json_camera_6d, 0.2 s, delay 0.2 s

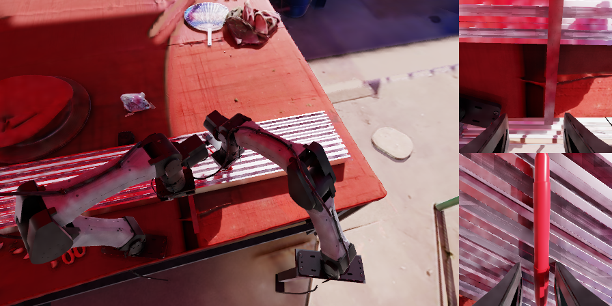R -15 38 874, -13 45 89, 71 -59 40, 30. L -150 123 722, -3 51 86, 97 -21 15, 48. Camera 839, 2 -50 -87
{"right": {"position": [-0.015, 0.038, 0.874], "rotation": [-0.696, -0.677, 0.238, 0.706, -0.586, 0.398], "gripper": 0.030}, "left": {"position": [-0.150, 0.123, 0.722], "rotation": [-0.258, -0.836, 0.484, 0.966, -0.209, 0.154], "gripper": 0.048}}

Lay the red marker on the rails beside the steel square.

{"right": {"position": [-0.011, 0.028, 0.860], "rotation": [-0.693, -0.679, 0.242, 0.713, -0.597, 0.368], "gripper": 0.041}, "left": {"position": [-0.150, 0.123, 0.722], "rotation": [-0.258, -0.836, 0.484, 0.966, -0.209, 0.153], "gripper": 0.049}}
